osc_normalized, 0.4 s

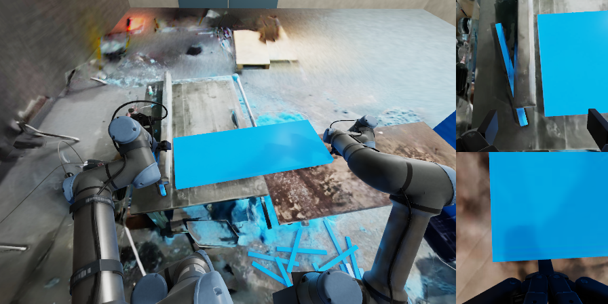R 699 -598 38, 15 14 -98, 97 20 17, 0. L 484 347 342, 47 7 -88, 13 -99 -1, 88. Camera -47 65 997, 62 -2 -78, -2 -100 1

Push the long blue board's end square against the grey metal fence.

[-0.152, 0.049, -0.001, -0.025, 0.086, -0.043, 1.00, 0.000, 0.000, 0.000, 0.000, 0.000, 0.000, -0.99]
